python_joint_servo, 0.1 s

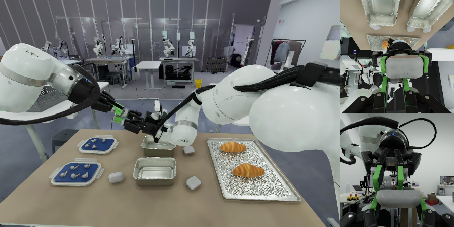R joints 38 26 -4 -111 127 87 -140, 459 171 299, -13 89 43, 99 14 1, 60. L joints -5 -25 -4 -132 -58 113 -83, 445 158 330, 11 -79 -61, 99 13 0, 23. Camera -83 -43 575, 90 0 -44, 1 -100 1
right.servo_j([0.658, 0.449, -0.062, -1.929, 2.220, 1.527, -2.440])
right.gripper.move(0.060)
left.servo_j([-0.079, -0.428, -0.071, -2.306, -1.010, 1.967, -1.444])
left.gripper.move(0.023)

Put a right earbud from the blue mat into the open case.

right.gripper.move(0.019)
left.servo_j([-0.077, -0.426, -0.069, -2.302, -1.008, 1.964, -1.443])
left.gripper.move(0.038)
